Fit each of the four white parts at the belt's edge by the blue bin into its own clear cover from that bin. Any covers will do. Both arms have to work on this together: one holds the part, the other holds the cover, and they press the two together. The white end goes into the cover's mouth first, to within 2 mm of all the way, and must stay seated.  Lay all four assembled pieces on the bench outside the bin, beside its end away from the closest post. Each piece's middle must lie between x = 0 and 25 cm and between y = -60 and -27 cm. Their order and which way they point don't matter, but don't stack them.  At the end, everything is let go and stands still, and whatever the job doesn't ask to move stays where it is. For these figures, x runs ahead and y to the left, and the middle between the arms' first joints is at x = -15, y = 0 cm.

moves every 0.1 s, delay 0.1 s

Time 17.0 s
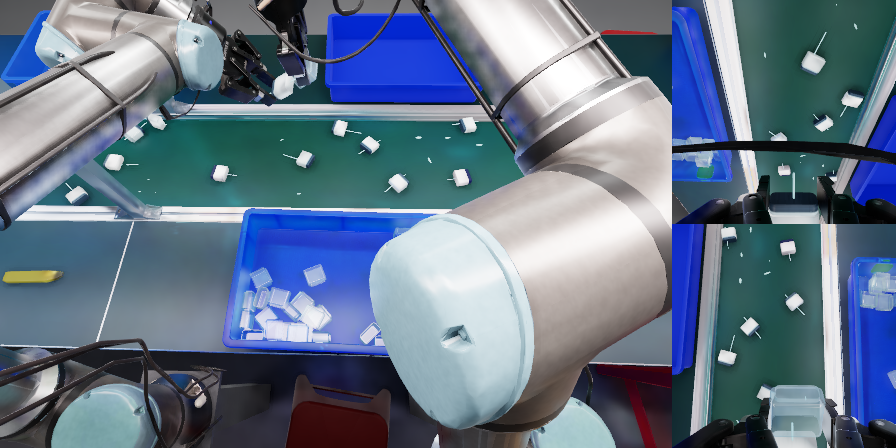C565 R483611373517599500498501400043 L468622374564577499502500600042

R500496500 L503493500
R500498500 L502496501
L501497501
L501498501
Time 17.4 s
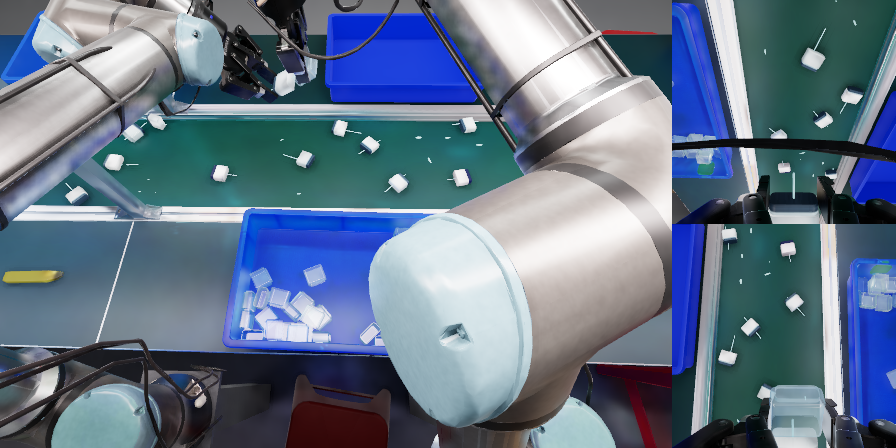C565 R483609373517599500498501400043 L469620374564577499502500600042

hold
hold
hold
hold
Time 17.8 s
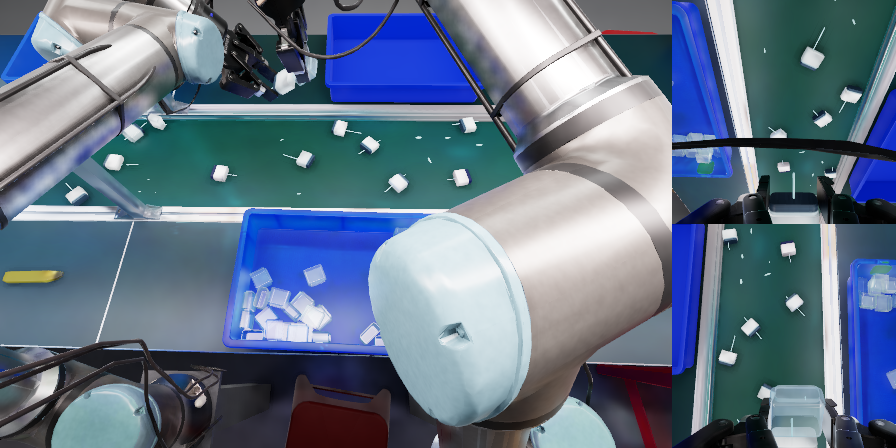C565 R483609373517599500498501400043 L469620374564577499502500600042

hold
L502501500
L504500499
L505500499
L507498499
L508496499
L507495500
L507493500
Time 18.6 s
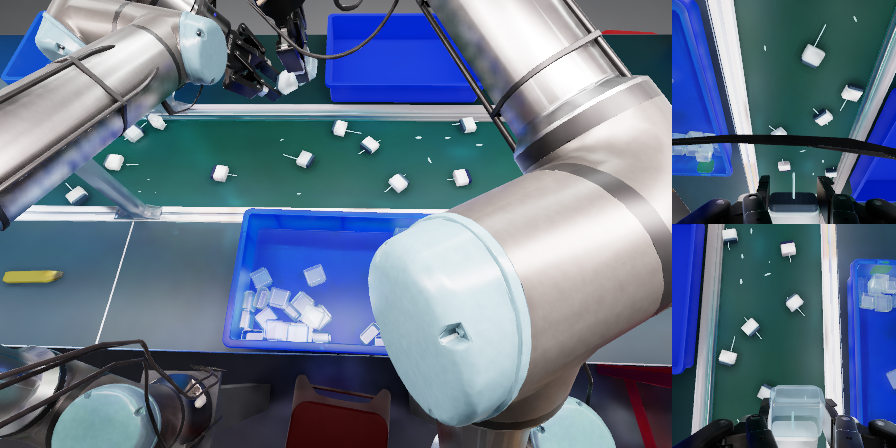C565 R483609373517599500498501400043 L471620374564577499502500600042

L506493500
L505494500
L504495500
L504496500
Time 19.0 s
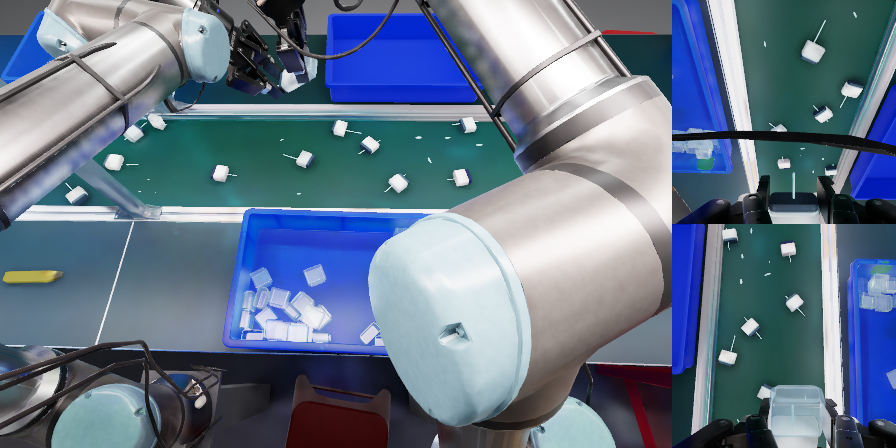C565 R483609373517599500498501400043 L472618374564577499502500600042

L504497500
L504497500
L504497500
L504497500
